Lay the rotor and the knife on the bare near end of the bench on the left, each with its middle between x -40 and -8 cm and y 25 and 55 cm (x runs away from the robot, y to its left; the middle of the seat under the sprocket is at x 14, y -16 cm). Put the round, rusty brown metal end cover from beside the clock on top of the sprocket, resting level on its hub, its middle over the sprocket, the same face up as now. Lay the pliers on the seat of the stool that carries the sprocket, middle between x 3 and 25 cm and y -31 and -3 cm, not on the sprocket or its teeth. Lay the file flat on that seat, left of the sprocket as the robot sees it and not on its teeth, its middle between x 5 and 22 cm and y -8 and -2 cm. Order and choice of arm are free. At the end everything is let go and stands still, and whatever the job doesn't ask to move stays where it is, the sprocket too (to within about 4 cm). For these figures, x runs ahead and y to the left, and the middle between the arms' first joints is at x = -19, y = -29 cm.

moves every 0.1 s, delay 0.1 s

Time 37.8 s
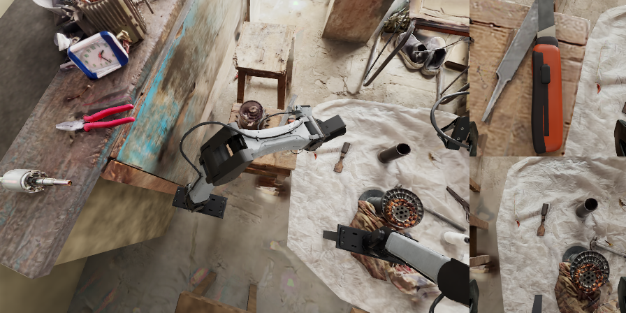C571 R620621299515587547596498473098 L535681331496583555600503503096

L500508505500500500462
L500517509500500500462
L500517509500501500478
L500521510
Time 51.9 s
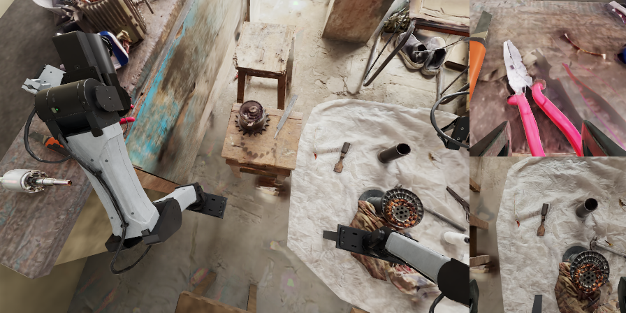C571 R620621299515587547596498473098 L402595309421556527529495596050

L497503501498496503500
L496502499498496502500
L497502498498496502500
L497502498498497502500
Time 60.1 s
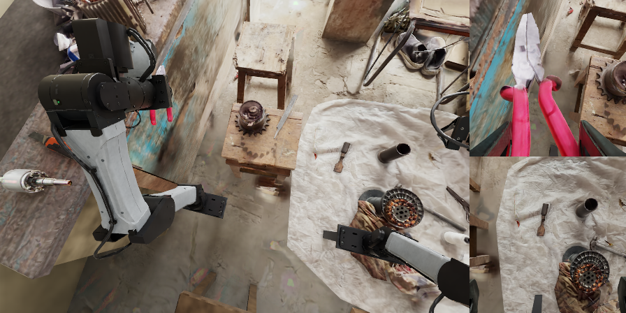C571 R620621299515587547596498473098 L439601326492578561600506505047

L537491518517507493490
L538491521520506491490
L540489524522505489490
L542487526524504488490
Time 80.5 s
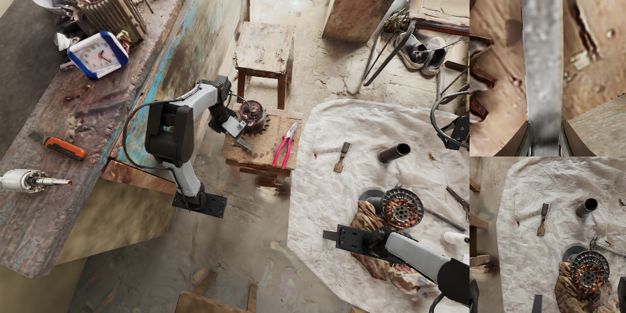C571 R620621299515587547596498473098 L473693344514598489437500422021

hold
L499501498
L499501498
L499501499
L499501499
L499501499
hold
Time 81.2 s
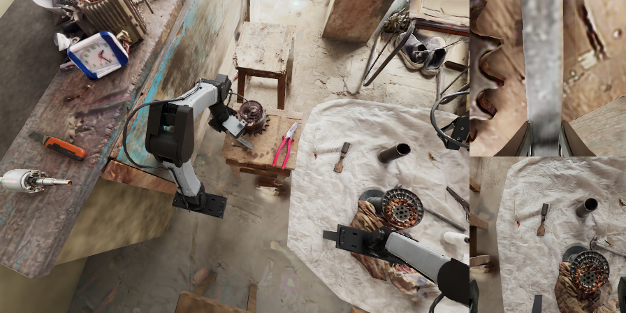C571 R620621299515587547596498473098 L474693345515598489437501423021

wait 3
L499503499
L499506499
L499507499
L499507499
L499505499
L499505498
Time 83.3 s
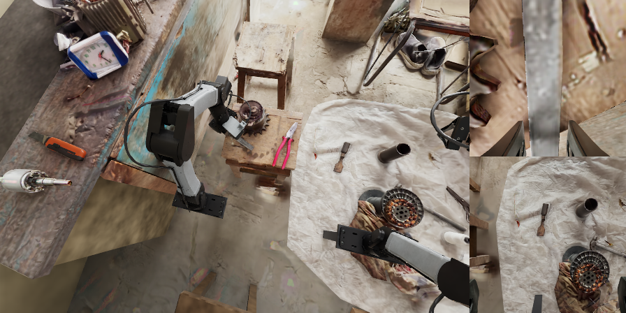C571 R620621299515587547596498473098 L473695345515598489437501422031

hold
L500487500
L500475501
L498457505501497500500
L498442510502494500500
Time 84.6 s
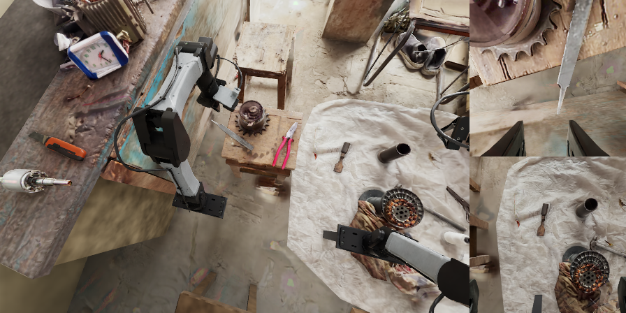C571 R620621299515587547596498473098 L469663356517598498454506411031

L498486503495490500500
L499488502496491499500
L500492499497494499500
L501496499497496499500
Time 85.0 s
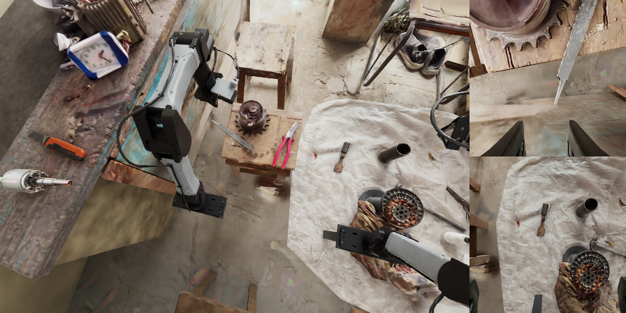C571 R620621299515587547596498473098 L467658358517598497464503407031

L502498500498497499500
L503499501
L503499502
L503499502
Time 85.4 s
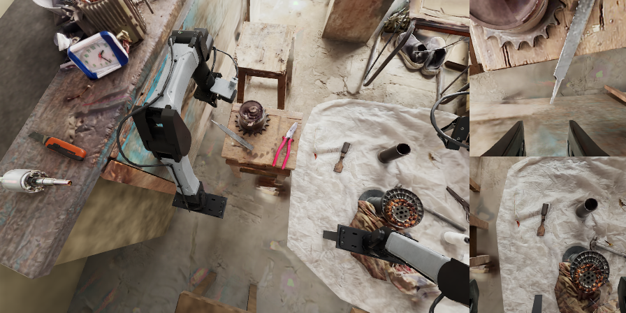C571 R620621299515587547596498473098 L466657358517598496466502406031

L503499502
L502499501
hold
hold
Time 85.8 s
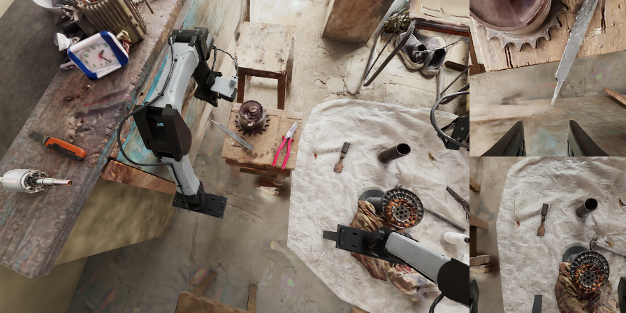C571 R620621299515587547596498473098 L467657358518598495467502406031

hold
hold
hold
hold
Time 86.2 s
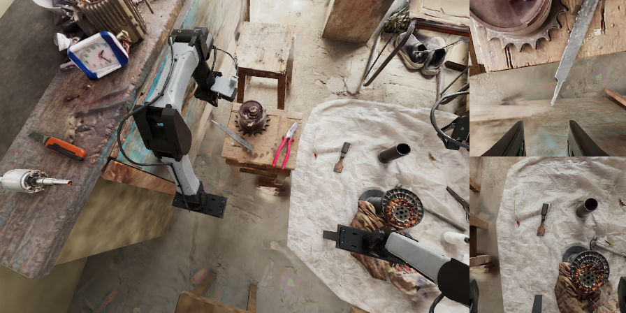C571 R620621299515587547596498473098 L467657358518598495467502406031

hold
hold
hold
hold
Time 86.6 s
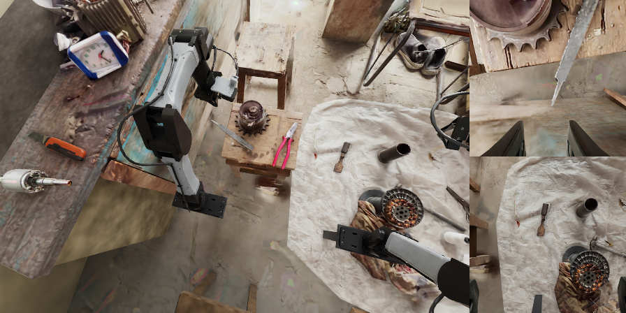C571 R620621299515587547596498473098 L467657358518598495467502406031

hold
hold
hold
hold
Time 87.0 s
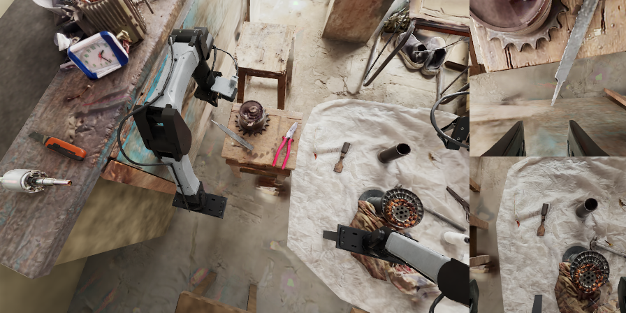C571 R620621299515587547596498473098 L467657358518598495467502406031

done
